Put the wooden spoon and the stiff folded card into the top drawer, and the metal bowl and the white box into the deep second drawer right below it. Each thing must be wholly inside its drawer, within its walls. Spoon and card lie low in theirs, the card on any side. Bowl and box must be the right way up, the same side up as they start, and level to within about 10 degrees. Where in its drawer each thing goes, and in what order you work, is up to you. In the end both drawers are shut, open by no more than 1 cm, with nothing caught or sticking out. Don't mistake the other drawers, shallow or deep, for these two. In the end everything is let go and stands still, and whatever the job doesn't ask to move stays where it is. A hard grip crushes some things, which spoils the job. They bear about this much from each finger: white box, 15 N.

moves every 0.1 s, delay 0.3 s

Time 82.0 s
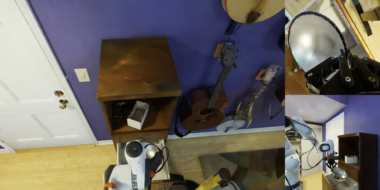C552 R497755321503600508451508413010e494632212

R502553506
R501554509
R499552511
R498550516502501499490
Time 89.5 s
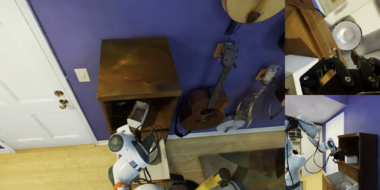C552 R497737351523590537464543418033e513636222

R475470539497495501500
R476484535496495500500
R479496529496496500500
R482501524496497500500
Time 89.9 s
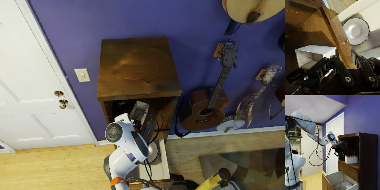C552 R496717358522588541466547418033e516637219

R483503519496497501500
R484503516496496501500
R484504514496496501500
R484504513497496501500
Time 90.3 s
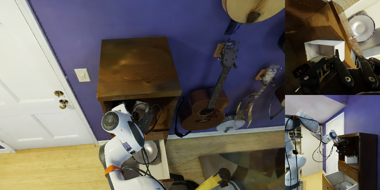C552 R493712365522588541466547418033e512635225

R484504513497497502500
R483504512497497502500
R484505510497496502500
R484507508497496502500
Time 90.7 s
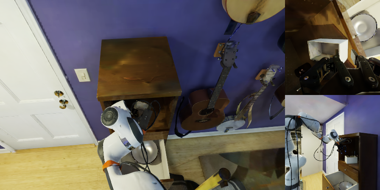C552 R493710368523588541467547418033e509634228

R485508505497496502500
R485509504497496502500
R485508504497496502500
R484508504497496502500
